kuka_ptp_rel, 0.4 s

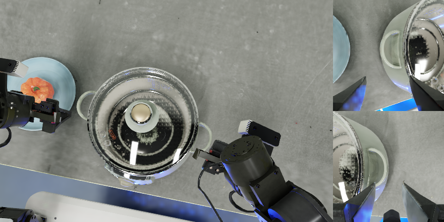R joints 46 73 63 -50 5 56, 234 -87 164, 38 30 -88, -13 -92 -37, 32. L joints 6 70 66 -69 25 5, 253 252 178, 28 -39 -87, -11 -92 38, 54. Camera 149 3 791, 24 5 -97, 19 -98 0

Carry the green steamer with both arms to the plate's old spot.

R: PTP_REL {A1 -1.00, A2 4.41, A3 -4.00, A4 8.55, A5 -0.59, A6 -1.13}
R: GRIP(28.2)
L: PTP_REL {A1 -0.95, A2 4.21, A3 -1.63, A4 6.34, A5 -0.39, A6 -1.53}
L: GRIP(28.2)
